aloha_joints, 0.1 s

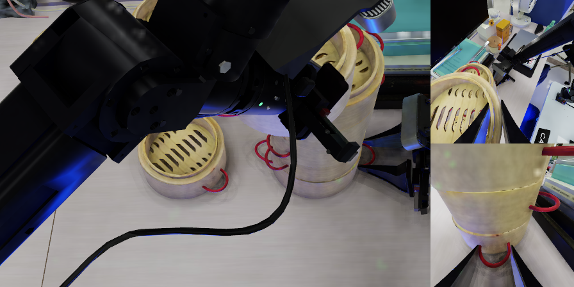R joints -1 121 59 1 -71 -60, 386 -150 23, 18 94 -28, 98 -19 -2, 41. L joints -49 101 119 -60 7 5, 292 -58 328, 41 -62 -67, -84 -55 0, 16. Camera 1 0 725, 50 10 -86, 3 -100 -9
[-0.849, 1.767, 2.070, -1.039, 0.114, 0.093, 0.19, -0.021, 2.118, 1.027, 0.016, -1.244, -1.044, 0.47]

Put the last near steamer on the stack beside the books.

[-0.833, 1.895, 2.229, -1.077, 0.147, 0.119, 0.00, -0.021, 2.118, 1.027, 0.016, -1.244, -1.044, 0.38]
